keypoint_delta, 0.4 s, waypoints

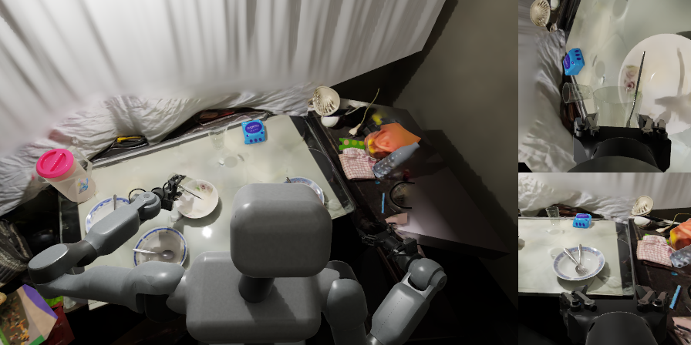R 454 1144 450, -31 58 76, 92 -2 39, 89. L -307 1230 673, 29 66 70, -19 75 -63, 71. Camera 1372, 2 86 51, 100 -3 0

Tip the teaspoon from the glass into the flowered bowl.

L528521484467461548469521488
